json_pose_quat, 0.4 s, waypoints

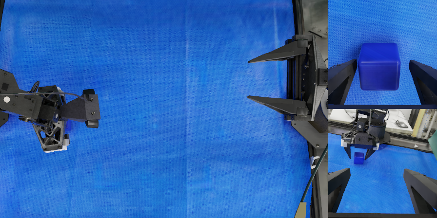R 3 -183 294, 1 100 -5, 98 0 19, 56. L -48 234 30, -1 0 -100, -99 -17 1, 55. Camera -160 5 801, 20 -4 -98, 1 -100 5
{"right": {"position": [0.003, -0.183, 0.294], "rotation": [0.438, -0.464, -0.555, -0.534], "gripper": 0.056}, "left": {"position": [-0.048, 0.234, 0.030], "rotation": [0.001, 0.764, -0.645, -0.003], "gripper": 0.055}}

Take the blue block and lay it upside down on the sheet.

{"left": {"rotation": [0.000, 0.764, -0.646, -0.004], "gripper": 0.000}}
